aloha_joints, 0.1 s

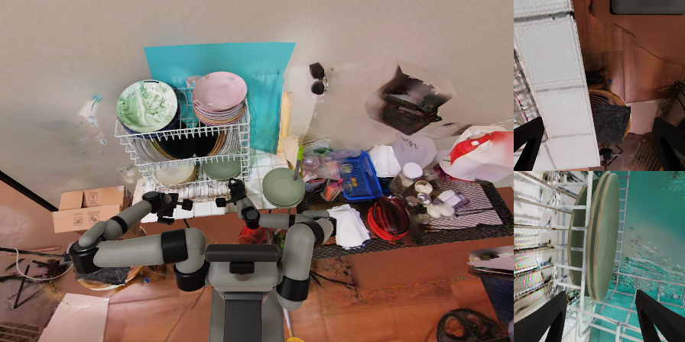R joints -36 30 -82 -116 -45 56 -4, 442 70 97, 84 39 -37, 34 15 93, 56. L joints -58 94 -76 -125 -3 21 -58, 294 335 84, -4 -1 -100, -100 -1 4, 89. Camera -173 -19 1220, 52 -2 -85, 0 -100 2
[-1.010, 1.634, -1.322, -2.188, -0.048, 0.369, -1.007, 0.99, -0.624, 0.531, -1.435, -2.032, -0.782, 0.986, -0.078, 0.62]

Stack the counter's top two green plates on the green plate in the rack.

[-1.010, 1.634, -1.322, -2.188, -0.048, 0.369, -1.007, 0.99, -0.651, 0.550, -1.438, -2.073, -0.783, 1.001, -0.092, 0.69]
